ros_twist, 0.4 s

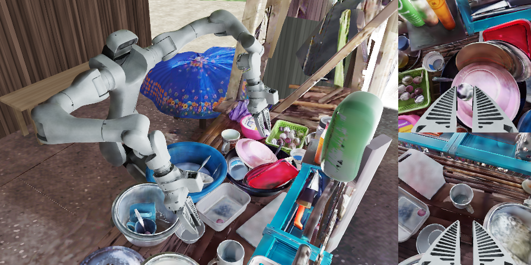R 413 -348 203, 41 8 -91, 31 -95 6, 27. L 416 245 239, 33 0 -95, -14 -99 -5, 35. Base. Camera 803 -963 1080, -43 70 -56, 85 52 0

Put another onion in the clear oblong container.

right_twist: {linear: {x: 0.000, y: 0.000, z: 0.000}, angular: {x: 0.00, y: 0.00, z: 0.00}}
right_gripper: {position: 0.028}
left_twist: {linear: {x: -0.008, y: -0.274, z: 0.012}, angular: {x: -0.11, y: 0.06, z: -0.30}}
left_gripper: {position: 0.032}
cmd_vel: {linear: {x: 0.000, y: 0.000}, angular: {z: 0.000}}
